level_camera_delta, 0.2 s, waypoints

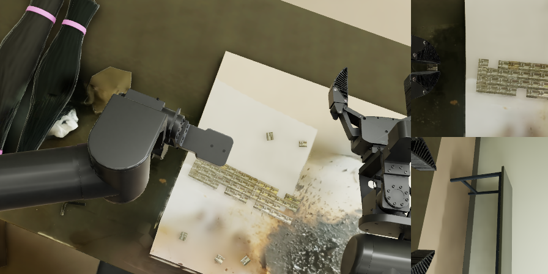R 296 821 245, 9 27 96, 99 3 -10, 105. L -83 927 129, -1 100 -3, -36 -3 -93, 11. Camera 977, 0 99 15, 100 0 0

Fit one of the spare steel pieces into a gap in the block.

L556495503492505504489
